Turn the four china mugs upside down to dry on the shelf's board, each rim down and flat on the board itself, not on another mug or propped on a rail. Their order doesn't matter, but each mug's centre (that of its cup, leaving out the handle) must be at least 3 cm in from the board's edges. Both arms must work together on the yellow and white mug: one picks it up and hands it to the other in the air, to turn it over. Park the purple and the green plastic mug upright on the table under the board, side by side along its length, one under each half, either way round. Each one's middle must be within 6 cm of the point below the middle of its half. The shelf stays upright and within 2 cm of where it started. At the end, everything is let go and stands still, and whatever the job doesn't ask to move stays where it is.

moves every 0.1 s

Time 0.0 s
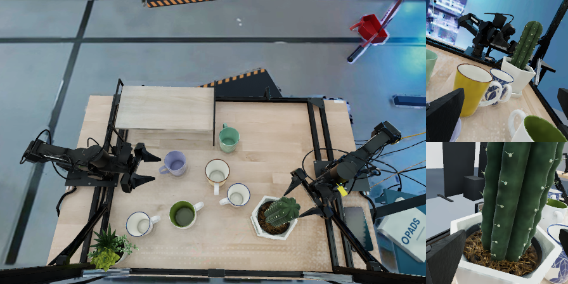C566 R571715285417509445444484581080 L458711317599498488488464407080

R502498503504498498500 L501501497502501502500
R503497507508497496500 L501501494503503505500
R508494511511495493500 L502501491505504508500
R513494513513494492500 L503502489506505509500
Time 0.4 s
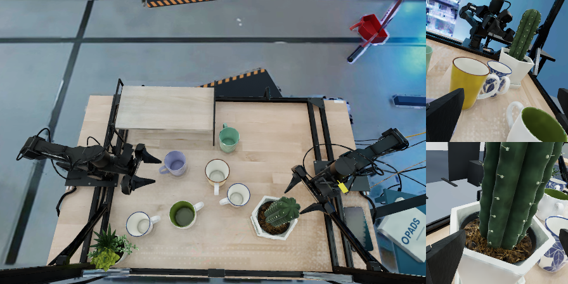C566 R573715288421523443438481576080 L458711314598507483486468406080

R517499514515493491500 L503501486507506510500
R518503514516494491500 L503502486507506511500
R511509514517496493500 L503502485507506511500
R504513514519497496500 L504503485508506511500
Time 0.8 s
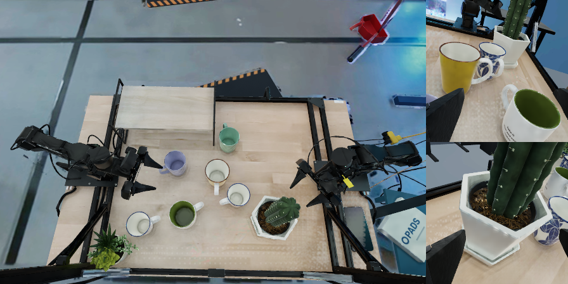C566 R579718294430544444430472566080 L459712308594523476482474405080

R496517515520498500500 L504503485508507511500
R492518516520499502500 L504503485508507511500
R486516519518503505492 L504503485508506512500
R483511521517506509492 L504503484508506512500
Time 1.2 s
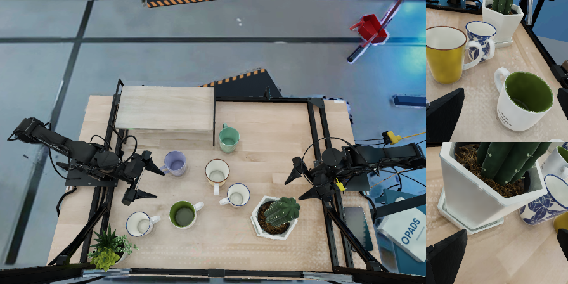C566 R575726300428555458432453556075 L460714302587541471477482404080

R480502521514509512489 L504503484508506511490
R478495521512510514493 L503504484508507511490
R474485520509510515490 L503504485508506511486
R472479518507509515494 L503503485507506511492
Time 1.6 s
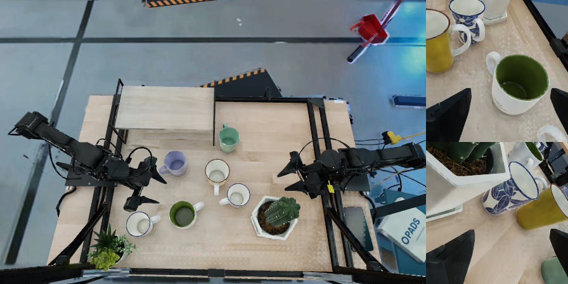C566 R566725308414546476449434555063 L461716297576558470472488405066

R481482511505506510500 L502502490505504508495
R481482509505504509489 L502502492504503506492
R476479510506503510489 L502502491504504506492
R471473511507503512493 L503502489505505507495
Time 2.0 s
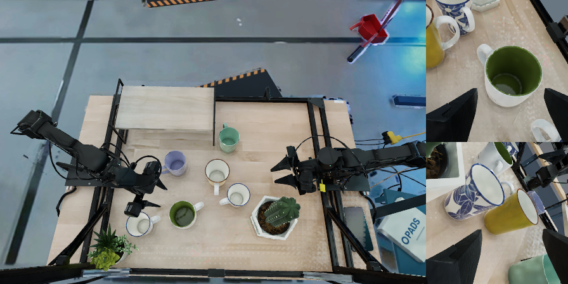C566 R556718312408535484462423552051 L462717293568567470467491406056

R482482507504502507500 L502502493504503505500
R482481507504502508500 L501503493504503505492
R477478509506502510500 L502504491504503507492
R474473511507502512500 L503503489505504507495
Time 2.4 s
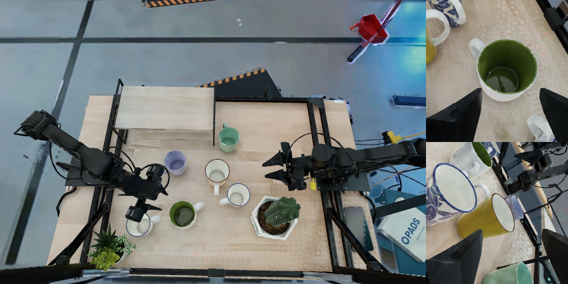C566 R547712316404527489471416547050 L462718290560574471464494407048

R479471512508503514500 L503504487506505509492
R483467513509503517500 L504505484507506511492
R489466513510503519500 L504505483508507511493
R493466513509503519500 L503505483508507511500
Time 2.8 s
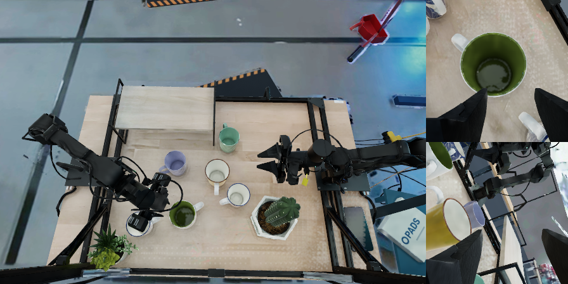C566 R541701321400506494492407536050 L464720284546585475456497410039

R493469511508502517500 L503506485508506511500
R493473510508502515500 L503507486506505509500
R494479507506502512500 L502506489505504507500
R492485504504501508500 L502507493503503504500
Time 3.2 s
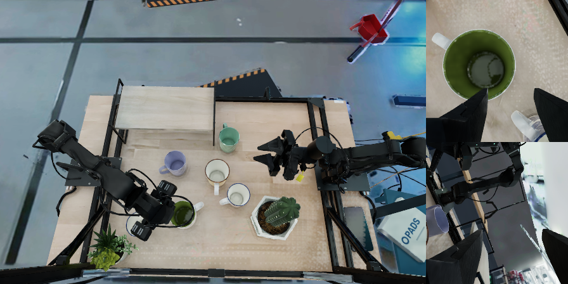C566 R538692324401488495510405528050 L464722279535591479451499413038

R490490503503501504500 L503508496502502502500
R490491503502501503500 L502509496
R492492502501500503500 L502506497501500502500
R494494502501500503500 L502505498
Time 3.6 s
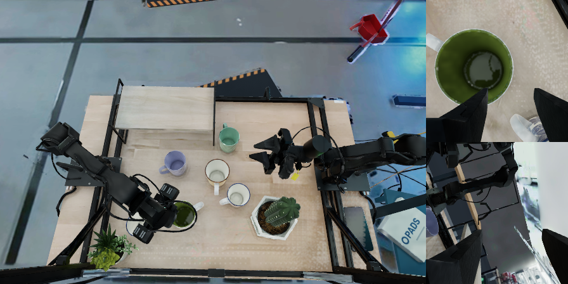C566 R534690325401484495514404526050 L465725278532593480449499414038

R495494502 L502504498
R495494501501501502500 L502504498501501501500
R495494501 L501504498
R495495501501500502500 L501504498
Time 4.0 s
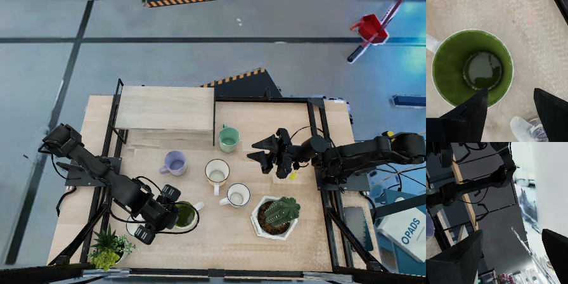C566 R532689325402483495516404524050 L466726277531593481449499414038

R496494502 L501504499
R498495501 L501503500
R499497501
R499496501
R499497501
R499497501
R499498500
R500497500
R500497500
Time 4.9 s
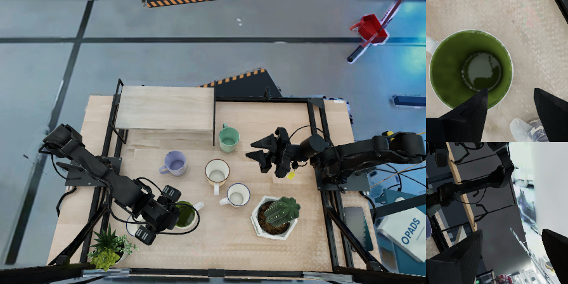C566 R531689325402482495516404524050 L466727277531593481449499414038

R500497501
R499497501
R499498500
R499497500
R500497500
R500497501
R500497501
R500497500
R499497500
R499497501
R500497501
R500498500
R499497500
R499497501
R500497501
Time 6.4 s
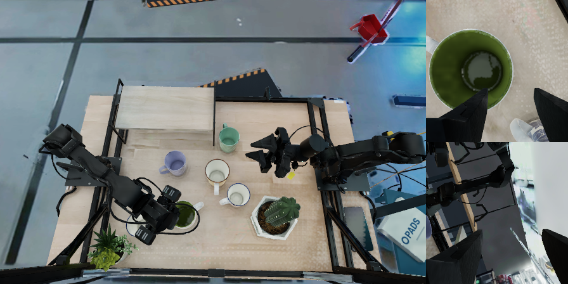C566 R531689326402482495516404524050 L466727277531593481449499414038

R500497500
R500497500
R499497500
R499497501
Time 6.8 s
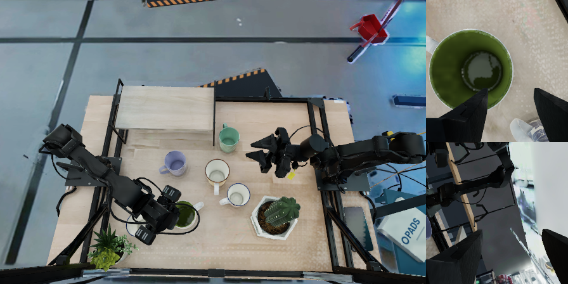C566 R531689326402482495516404524050 L466727277531593481449499414038

R500497500
R500497501 L503510497
R500497501 L506520495500500501500
R499497500 L509528495
R499497500 L511530494
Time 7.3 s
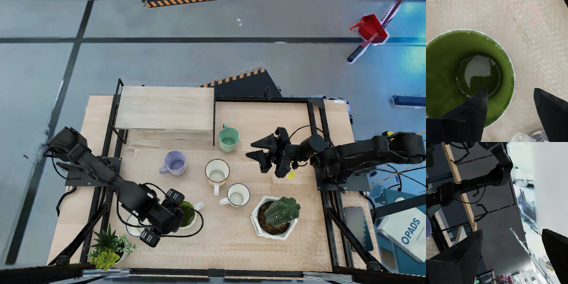C566 R531689326402482495516404524050 L469735276530594481449499414038

R500497501 L510527494
R500498500 L509522495
R499497501 L507516497
R499496500 L504513497
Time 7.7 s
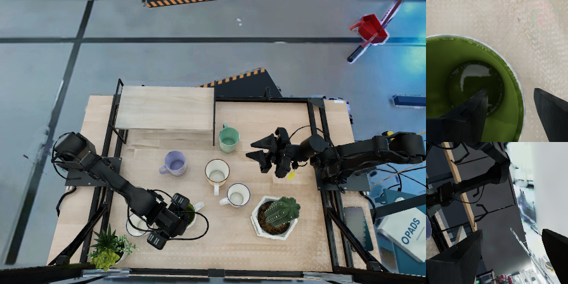C566 R531689326402482495516404524050 L472744274530593481449499414038

R500497500 L502506498500500500462
R500497501 L500501499500500500462
R500498501 L501498500500500500475
R499497500 L500499500500500500492
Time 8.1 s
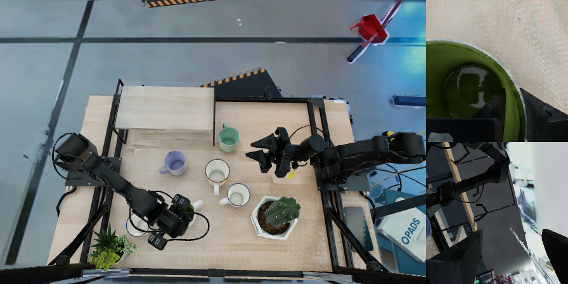C566 R532689326402482495516404524050 L472745274529594481449499414009

R499497500 L500499499500500500492
R500497501 L500499500500500500492
R500497501 L501489500
R499497501 L501480500
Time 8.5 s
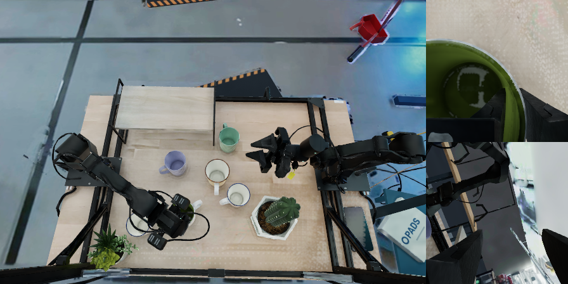C566 R532689326402482495516404524050 L472743274528594481449499414009

R499497500 L505471497496500498492
R500497500 L510467495493499496492
R500498501 L516469494489497495492
R499497501 L519472493486497494492
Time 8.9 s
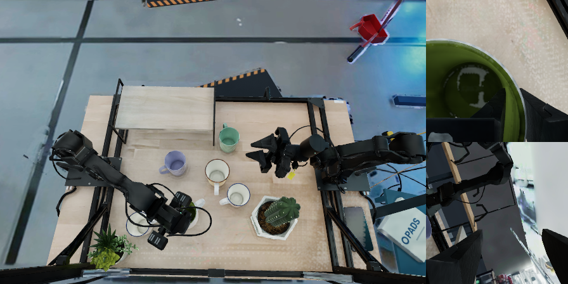C566 R532689326402482495516404524050 L476733272533590473450492413009

R499496500 L523475493483496493492
R500497500 L525476494482495491492
R500497501 L526476496482495491492
R499497501 L526476498482494491492
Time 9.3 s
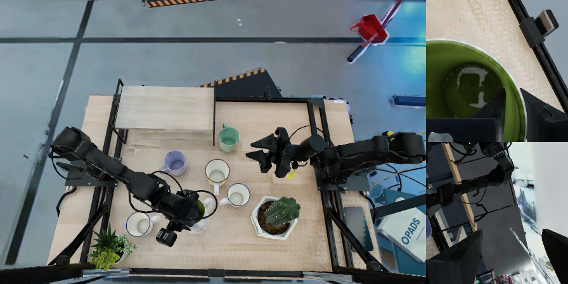C566 R531689326402482495516404524050 L486725270545578456455476414009

R499497500 L526475500481494492492
R500497500 L526476502481494492492
R500497501 L526475505482494491492
R499497501 L526474508482494491492
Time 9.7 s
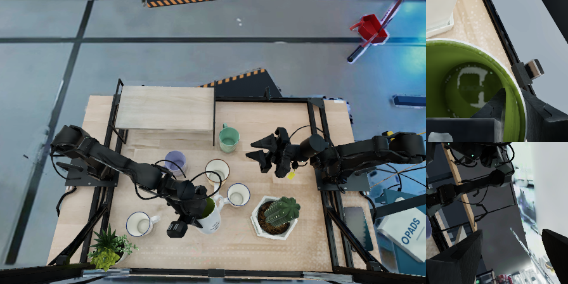C566 R531689326402482495516404524050 L496718271557560443460460418009

R499497500 L524472512482494491492
R500497500 L523470514482495491492
R500497501 L521469518482495490492
R499497501 L519467520481496489492
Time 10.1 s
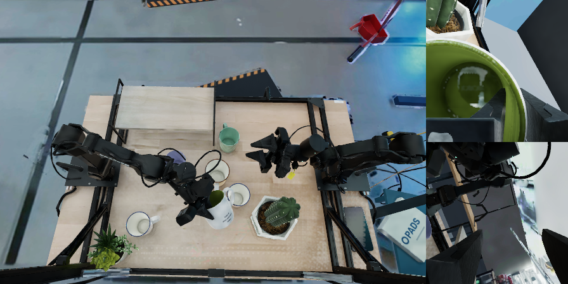C566 R531689326402482495516404524050 L506707276568537436460445426009

R499497500 L514466524481497490492
R500497500 L511463526482498490492
R500497501 L506461529482499489492
R499497501 L502460533482499489492
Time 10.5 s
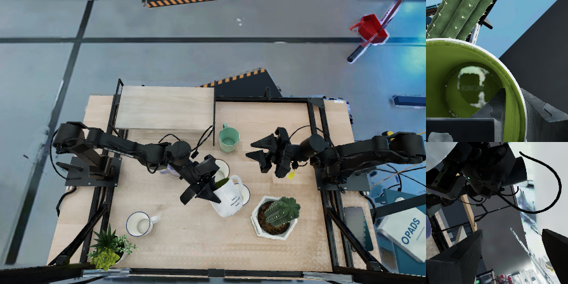C566 R531689326402482495516404524050 L511694287573511433455433440009

R499497500 L494458536482500489492
R500497500 L488457538482500489492
R500497501 L484458538483499490492
R499497501 L482460537483499490492
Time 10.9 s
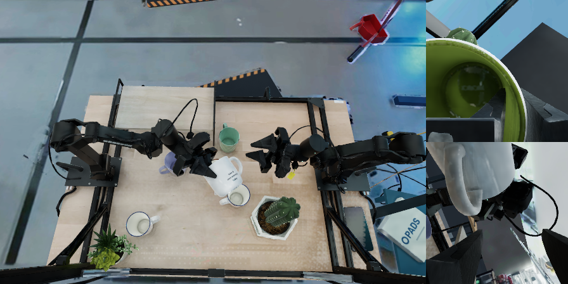C566 R531689326402482495516404524050 L507679302574484435447427457009

R499497500 L483464534485499491492
R500497500 L483469530487500491492
R500497501 L490481517493500495492
R499497501 L496491505498500498492
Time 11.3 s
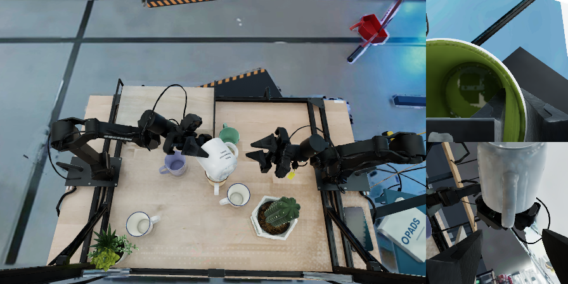C566 R531689326402482495516404524050 L502669311573468439441426468009

R499497500 L499496499
R500497500 L499496499
R500497501 L499496500
R499497501 L499496500
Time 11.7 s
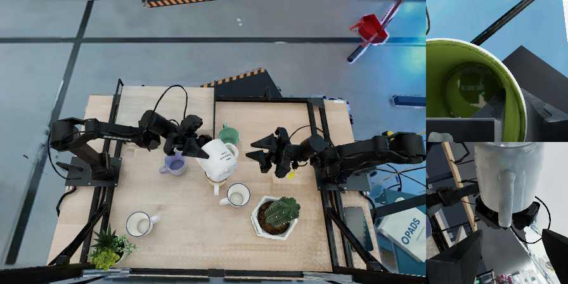C566 R531689326402482495516404524050 L502669311573469439441426467009

R499497500 L499496500
R500497500 L499496500
R500497501 L499496500
R499497501 L499496500
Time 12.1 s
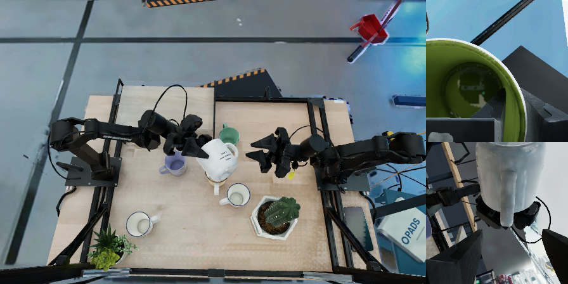C566 R531689326402482495516404524050 L502669311573469439441426467009

R499497500 L499498500
R500497500
R500497501
R499497501
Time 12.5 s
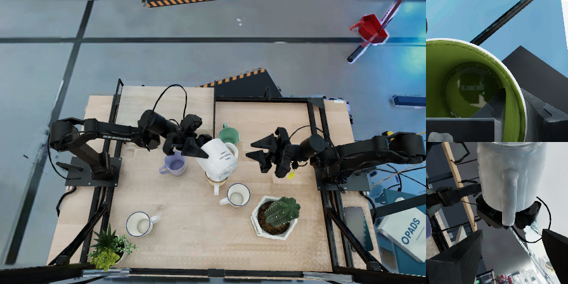C566 R531689326402482495516404524050 L502668311573468439441427467009

R499497500
R500497500
R500497501
R499497501
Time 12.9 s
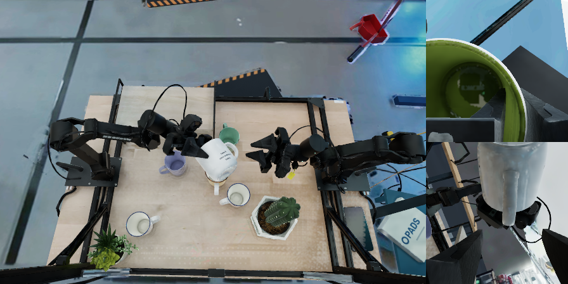C566 R531689326402482495516404524050 L502668311573468439440427467009

R499497500
R500497500
R500497501
R499497501
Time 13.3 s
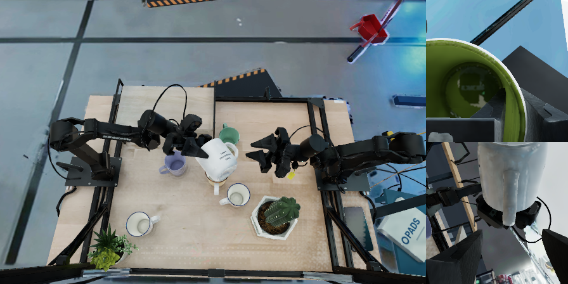C566 R531689326402482495516404524050 L502668311573468439440427467009

R499497500
R500497500
R500497501
R499497501
